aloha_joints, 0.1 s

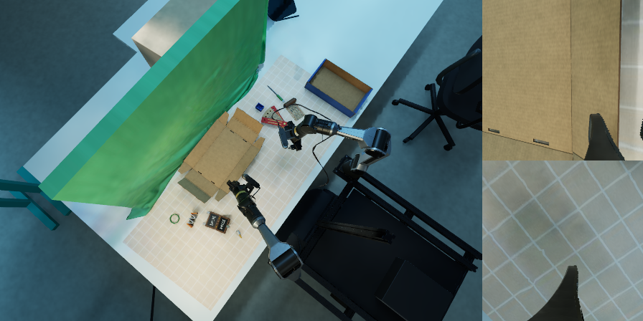R joints 18 98 -77 6 63 -41, 343 -169 137, 13 14 -98, 82 -57 3, 68. L joints -19 99 -64 -9 28 82, 405 161 97, 47 -23 -85, -88 -4 -47, 31. Camera 319 238 1218, 13 -16 -98, -78 -63 0
[-0.339, 1.722, -1.113, -0.158, 0.486, 1.438, 0.31, 0.306, 1.717, -1.339, 0.104, 1.106, -0.708, 0.68]

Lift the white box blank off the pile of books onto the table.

[-0.339, 1.722, -1.113, -0.158, 0.486, 1.438, 0.32, 0.371, 1.797, -1.460, 0.136, 1.135, -0.808, 0.68]
